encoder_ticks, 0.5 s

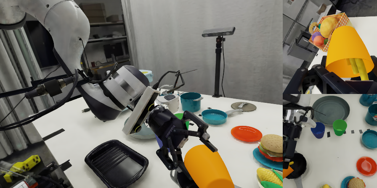R joints 33 43 -47 -127 -57 128 21, 428 -332 150, -26 -92 -30, -51 39 -77, 77. Camera 186 -450 414, 62 71 -32, 70 -69 -16
2419,2536,1518,608,1395,3509,2286,77

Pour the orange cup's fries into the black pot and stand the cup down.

2446,2618,1545,625,1302,3443,2128,37
